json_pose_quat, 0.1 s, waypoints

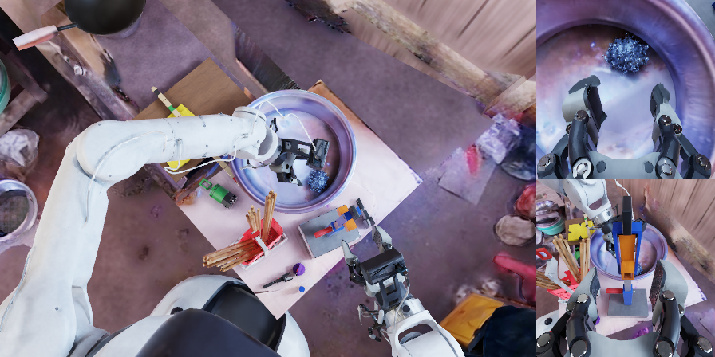R 397 -113 324, 56 79 -26, 82 -58 0, 62. L 516 66 85, 17 -55 -82, -96 -29 0, 55. Camera 236 -1 1176, 19 12 -97, 51 -86 0
{"right": {"position": [0.397, -0.113, 0.324], "rotation": [0.277, -0.705, -0.365, -0.541], "gripper": 0.062}, "left": {"position": [0.516, 0.066, 0.085], "rotation": [0.181, 0.767, -0.566, 0.242], "gripper": 0.055}}

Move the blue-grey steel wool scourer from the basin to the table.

{"right": {"rotation": [0.279, -0.707, -0.363, -0.539]}, "left": {"position": [0.517, 0.057, 0.081], "rotation": [0.181, 0.767, -0.568, 0.239], "gripper": 0.056}}
